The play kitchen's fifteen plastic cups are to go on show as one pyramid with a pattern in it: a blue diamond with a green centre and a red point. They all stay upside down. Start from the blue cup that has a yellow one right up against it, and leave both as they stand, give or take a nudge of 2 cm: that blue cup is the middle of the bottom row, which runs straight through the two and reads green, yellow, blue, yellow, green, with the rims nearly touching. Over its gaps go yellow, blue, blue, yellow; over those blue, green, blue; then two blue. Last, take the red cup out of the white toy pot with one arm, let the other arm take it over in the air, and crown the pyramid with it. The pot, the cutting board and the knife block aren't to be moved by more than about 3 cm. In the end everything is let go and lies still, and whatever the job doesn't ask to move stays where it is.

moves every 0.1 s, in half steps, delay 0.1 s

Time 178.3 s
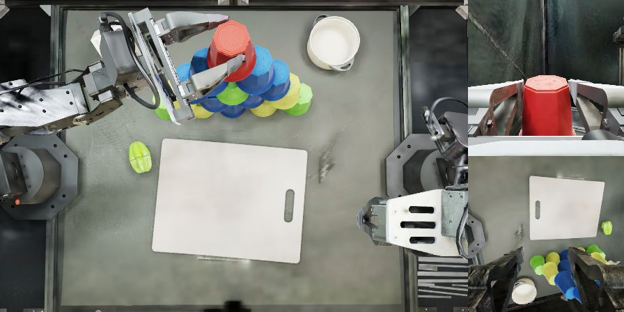C587 R547618234476597498403477505054 L501614295593489535464498593048

L500524500
L500518500
L501514498
L500508500
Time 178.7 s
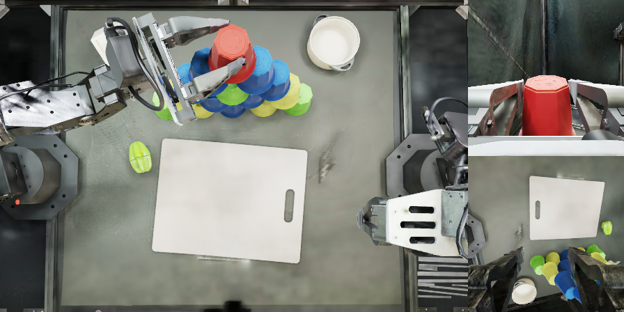C587 R547618234476597498403477505054 L501617295593489535464498593048

L501506498
L501506498498500499514
L501504498498500499508
L501502498500502500506
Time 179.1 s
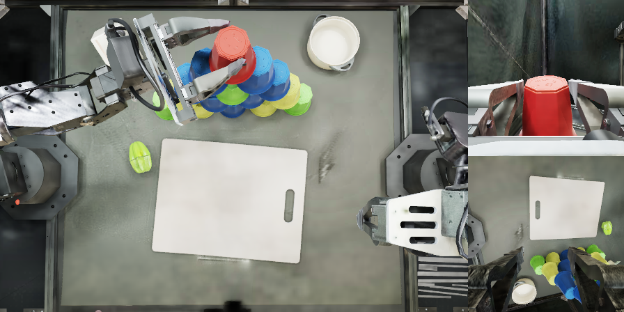C587 R547618234476597498403477505054 L501617295593489536464499593053

hold
hold
hold
L498494499
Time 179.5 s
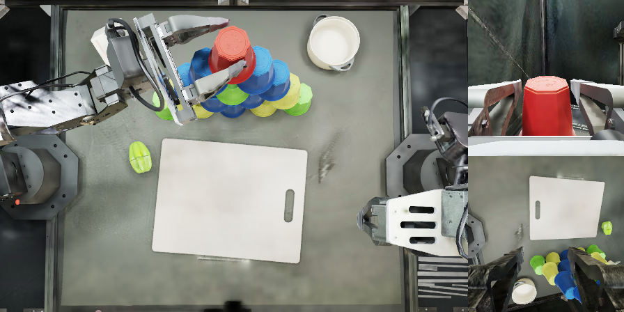C587 R547618234476597498403477505054 L501617295593489535465498594054

L500478500
L499446498
L498414499
L483398493504500485500
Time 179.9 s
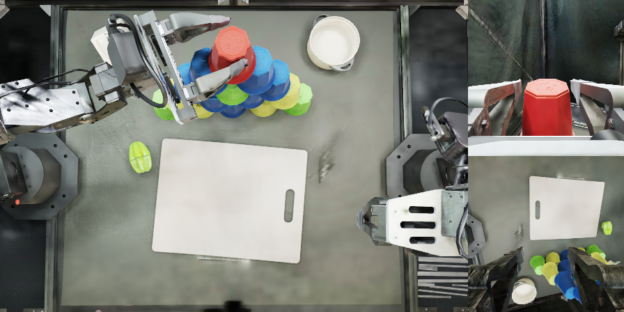C587 R547618234476597498403477505054 L501613295593492535464498593054

L469398485507500473500
L440402471510500465500
L417408461512500464500
L439442467508502477500
